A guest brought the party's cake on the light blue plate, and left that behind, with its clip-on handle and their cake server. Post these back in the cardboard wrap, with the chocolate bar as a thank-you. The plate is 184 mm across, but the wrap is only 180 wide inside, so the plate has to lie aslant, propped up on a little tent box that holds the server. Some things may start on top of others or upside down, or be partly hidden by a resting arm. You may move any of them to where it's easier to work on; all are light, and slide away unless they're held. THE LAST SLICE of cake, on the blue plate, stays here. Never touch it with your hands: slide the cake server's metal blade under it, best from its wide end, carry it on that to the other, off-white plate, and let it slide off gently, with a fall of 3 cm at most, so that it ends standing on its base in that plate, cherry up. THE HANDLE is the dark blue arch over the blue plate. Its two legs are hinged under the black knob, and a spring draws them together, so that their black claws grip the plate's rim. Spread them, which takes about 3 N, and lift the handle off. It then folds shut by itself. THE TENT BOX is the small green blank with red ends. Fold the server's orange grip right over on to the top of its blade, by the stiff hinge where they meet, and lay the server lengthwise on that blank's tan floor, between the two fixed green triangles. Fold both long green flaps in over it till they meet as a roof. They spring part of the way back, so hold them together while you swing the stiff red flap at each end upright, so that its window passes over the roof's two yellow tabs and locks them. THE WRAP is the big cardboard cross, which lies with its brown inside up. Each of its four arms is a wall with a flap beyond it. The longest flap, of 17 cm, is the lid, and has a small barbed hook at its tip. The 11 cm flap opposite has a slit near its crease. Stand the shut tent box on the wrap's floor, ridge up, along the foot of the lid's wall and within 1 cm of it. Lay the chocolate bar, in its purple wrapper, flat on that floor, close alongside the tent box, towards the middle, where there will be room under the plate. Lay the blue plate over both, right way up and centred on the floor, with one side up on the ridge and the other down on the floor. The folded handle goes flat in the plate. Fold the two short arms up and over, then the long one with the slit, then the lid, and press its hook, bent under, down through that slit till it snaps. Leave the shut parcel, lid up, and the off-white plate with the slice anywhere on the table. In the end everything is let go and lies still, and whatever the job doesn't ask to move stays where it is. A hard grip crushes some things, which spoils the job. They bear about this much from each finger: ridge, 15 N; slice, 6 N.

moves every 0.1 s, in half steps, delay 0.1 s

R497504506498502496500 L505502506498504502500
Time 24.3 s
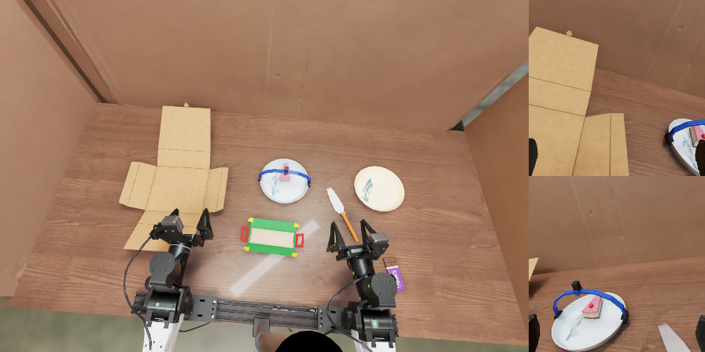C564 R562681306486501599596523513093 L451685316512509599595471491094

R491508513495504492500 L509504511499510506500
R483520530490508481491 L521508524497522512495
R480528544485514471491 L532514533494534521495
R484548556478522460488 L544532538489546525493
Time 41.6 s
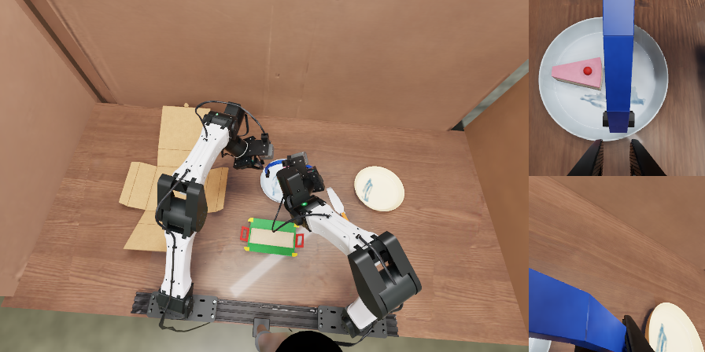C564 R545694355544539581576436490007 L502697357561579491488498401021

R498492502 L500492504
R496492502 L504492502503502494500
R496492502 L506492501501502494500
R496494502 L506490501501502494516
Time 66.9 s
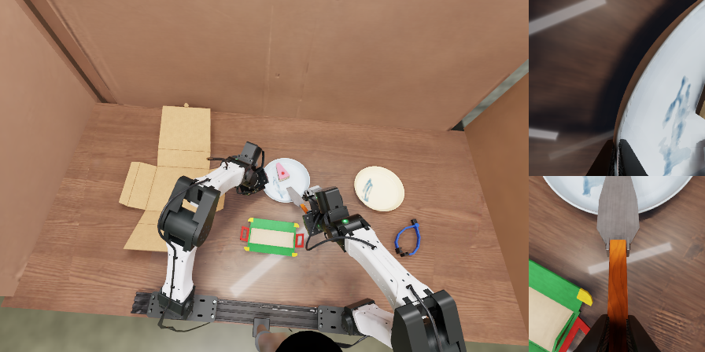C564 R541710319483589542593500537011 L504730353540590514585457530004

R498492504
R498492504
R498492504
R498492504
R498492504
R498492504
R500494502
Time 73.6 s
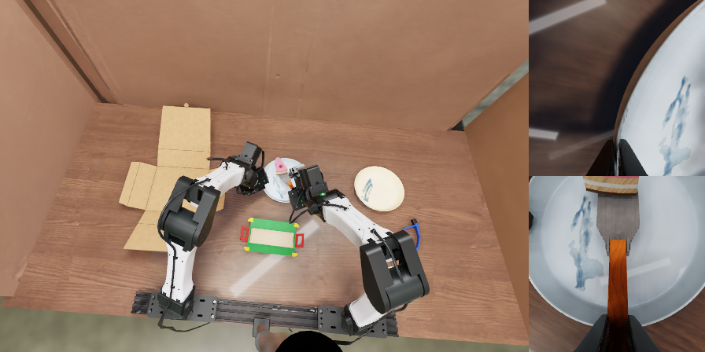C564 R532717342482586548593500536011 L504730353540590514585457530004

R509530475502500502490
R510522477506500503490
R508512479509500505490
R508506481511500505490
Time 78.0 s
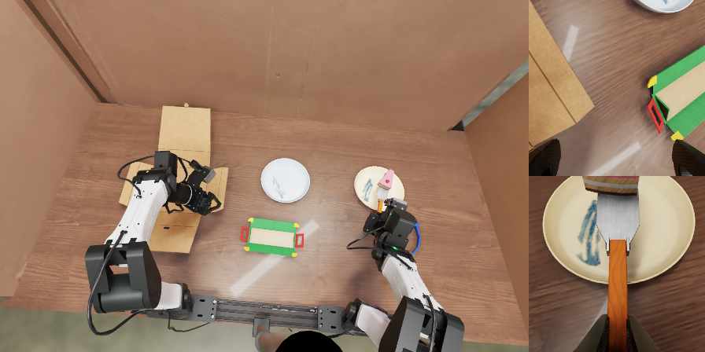C564 R600713321528568568592500462011 L463700327557581514573458445067

R494538477488496503490 L486504479512522495500
R494536477490496503490 L490504481508518497500
R494534477490496503490 L490504481506516495500
R494534477490498503490 L488504481506514495500
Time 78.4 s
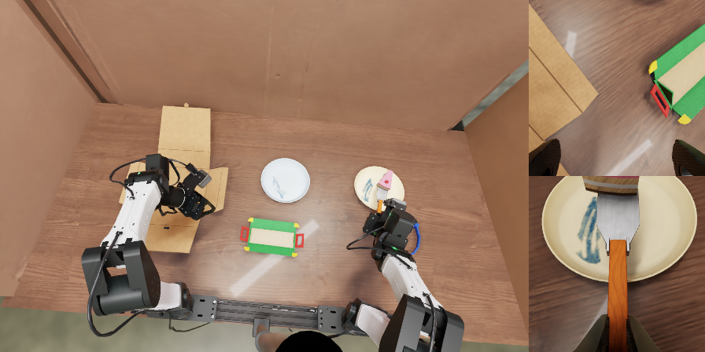C564 R600714321528568567593499462011 L460700324559579513566461436067

R494534477490498505490 L490504485506512495500
R494534477490498505490 L492504485504510496500
R494534477490498505490 L492504485504510496500
R494534477490498505490 L495504488502508496500
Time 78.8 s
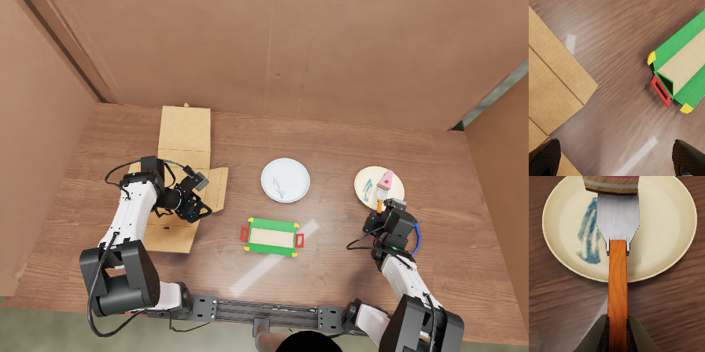C564 R600714321528568567593499462011 L458699322560579512563463432067

R494534477490498505490 L499506490500504496500
R494528481492498503490 L503506494
R495518490 L503506494
R498508496 L503506494
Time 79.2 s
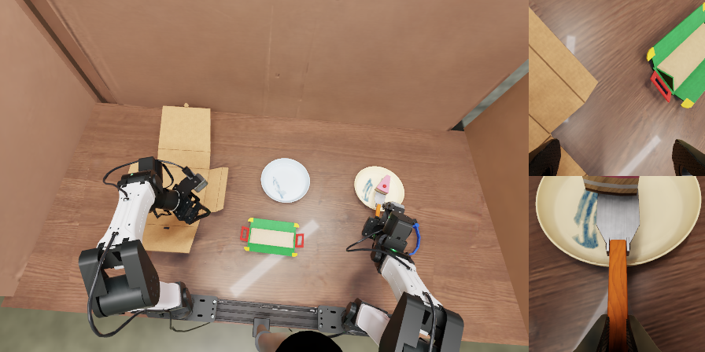C564 R599717319527571565593500462011 L457699322560579512561464430067

R498504498 L501506494
R498504498 L501506494
R498504498 L503506494
R498504498 L503506494
R498504498 L501506494
R498504498 L503506494
L503506494
L501506494
L503506494
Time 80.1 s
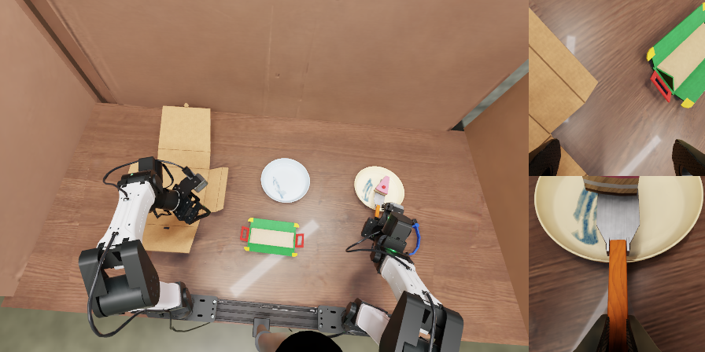C564 R599718318526571565593500463011 L457699322561579512561464430067

L503506494
L503506494
L501506494
L503506494
L501506494
L501506494
L501506494
L501506494
L501506494
L501506494
L502506496
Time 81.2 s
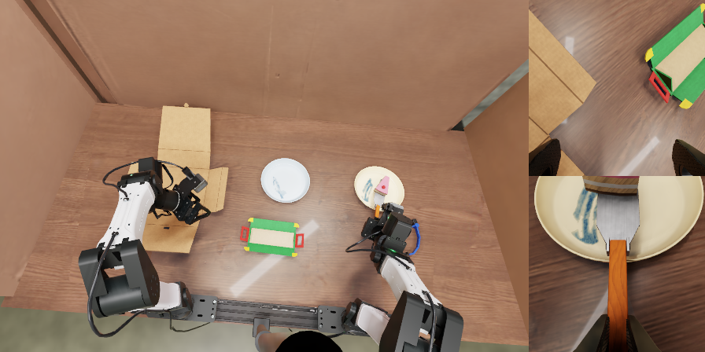C564 R599718318526571565593500463011 L457699321561578512561463430067

L500504498
hold
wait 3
R502500500496500502490 L500504500502504500500
R500500502492500503490 L500502500504508500500
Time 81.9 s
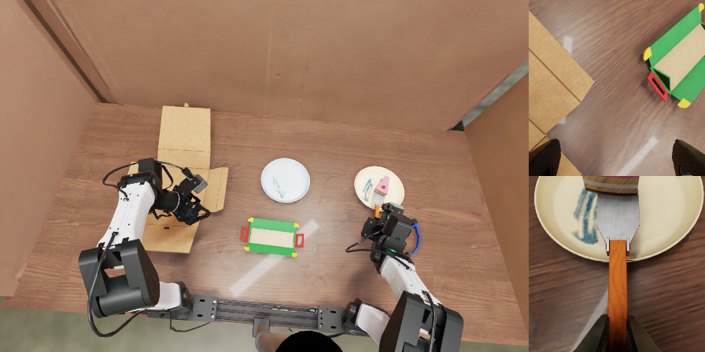C564 R599718318526572565593500463011 L457700321562578512561462430067

R501500508483498508490 L500502498510520499507
R506488521479498508490 L500504500514528497507
R512470537483498506490 L500502504520536496507
R511472533483498506490 L499498510528542497500
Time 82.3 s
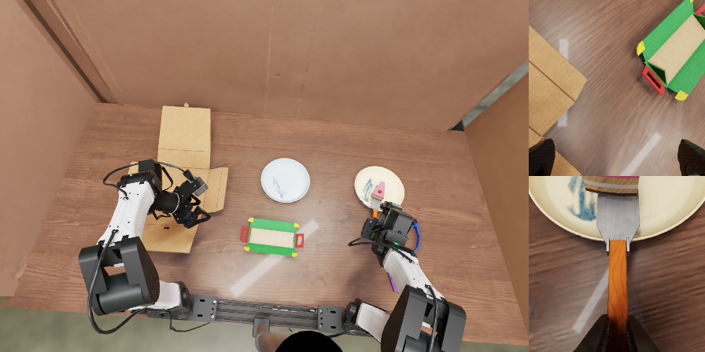C564 R598721317522581554593500463011 L458700319564577508553463424074

R511472529484500506490 L498492516532544497505
R511472527486500505490 L498490520534542497500
R508474523492500503490 L498492520528534499500
R508478521492500503490 L498492518528534499500
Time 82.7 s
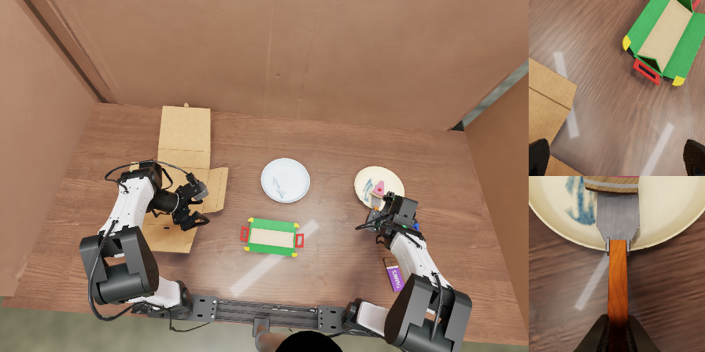C564 R599719319518588545593499463011 L458701318567574502536470412080

R508478519492500503490 L496492517530536499500
R508480519492500503490 L498494516532540499508
R508484515 L498494516532544499508
R505486514 L496494519532544499507
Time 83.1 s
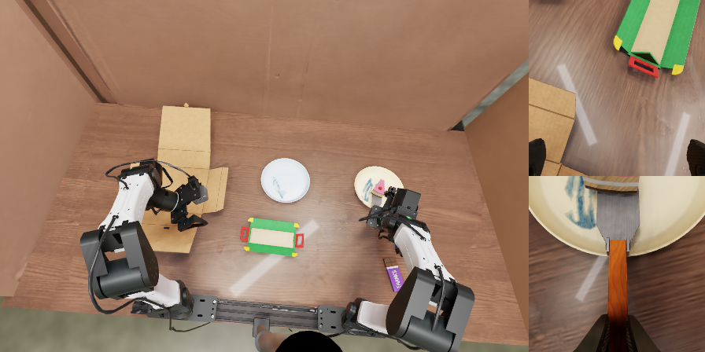C564 R600717321516590540593499463011 L458700318568573499519480404086

R503488510 L496496519532542499500
R503488510 L498498516528538499500
R505488510 L497498514526532501500
R505488510 L497498514520524502500
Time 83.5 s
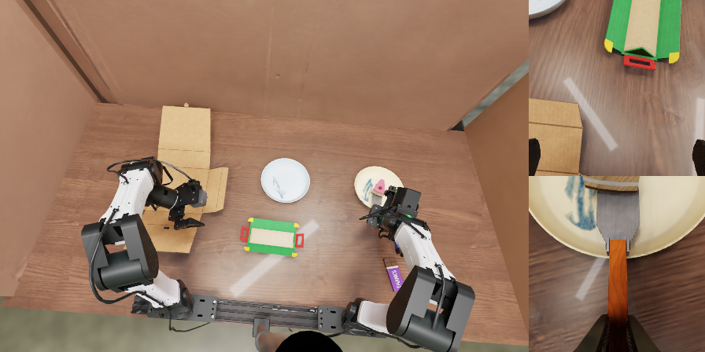C564 R600717321516590540593499463011 L458700318569572495501492400090

R505488510 L497498514514518503500
R503488510 L495498515510510503500
R503488510 L495500513506506503500
R503488510 L497500512504504504500
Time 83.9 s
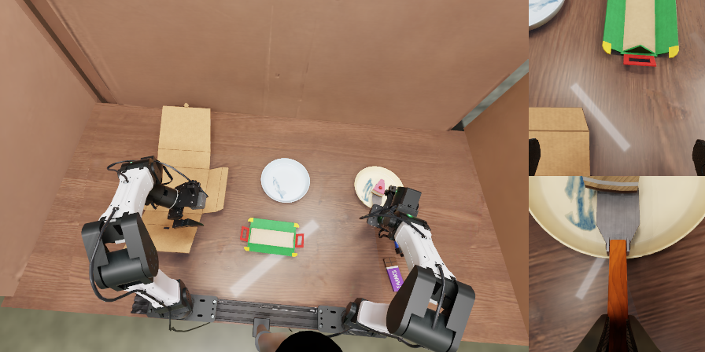C564 R600717321516591539593499463011 L458700319569572494493498400090

R505488508 L497500512502504504500
R505490508 L497500512502504504500
R503490510 L495500513502502504500
R503490508 L495500513
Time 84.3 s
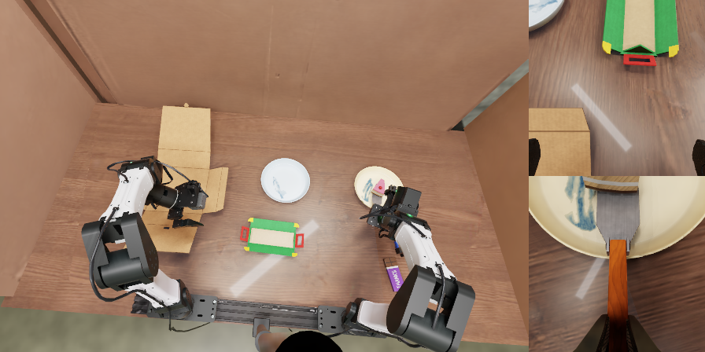C564 R600717321516591539593499463011 L458700319569572494493499400090

R503490508 L497500512
R503490508 L497500512
R503490508 L497500512
R503490508 L497500512
R503490508 L497500512
R505490508 L495500513
R503492508 L497500510
R502494504 L499500506
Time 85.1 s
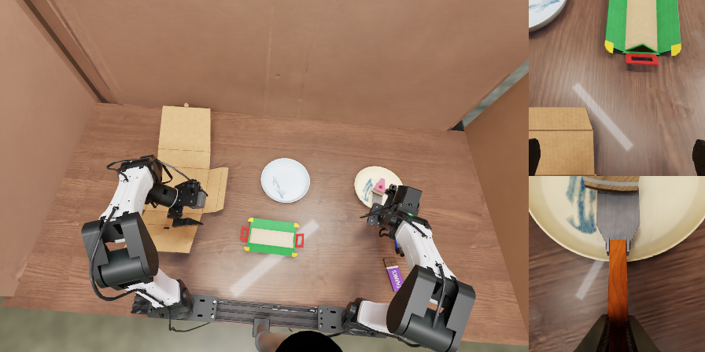C564 R600716322516590540593499463011 L458700320569572494492500400090

L498502504
L498502504
R500496504 L498502504
R500496504 L498502504
L498502504
hold
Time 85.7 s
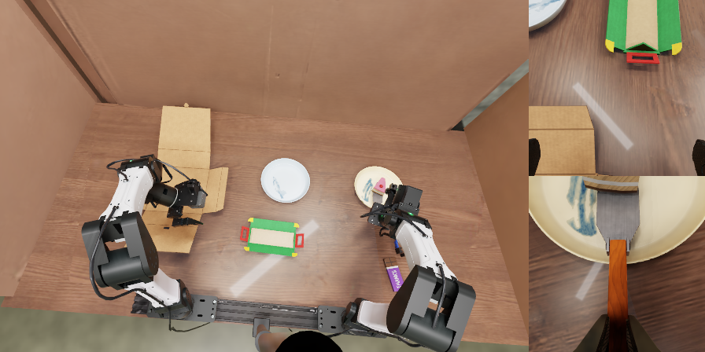C564 R601716322516590540593499463011 L457700320569573494492500400090

hold
hold
hold
hold
